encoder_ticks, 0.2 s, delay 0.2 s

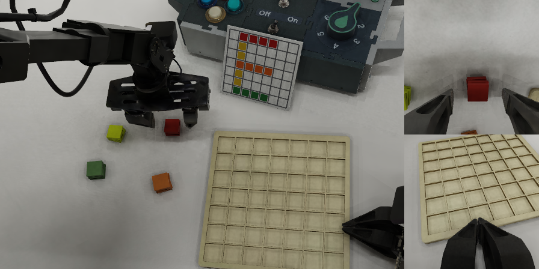R joints 9 43 67 -54 -67 -21, 190 -93 18, 23 81 -55, 96 -28 -1, 0. L joints -17 26 25 0 38 -17, 354 183 29, 0 0 -100, -1 -100 0, 53. Camera 0 4 729, 42 16 -89, 7 -99 -14
2153,2540,2815,1437,1286,1813,0,1854,2349,2329,2051,2475,1855,53

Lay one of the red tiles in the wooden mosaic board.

2159,2541,2812,1444,1294,1815,0,1855,2351,2325,2049,2481,1857,15
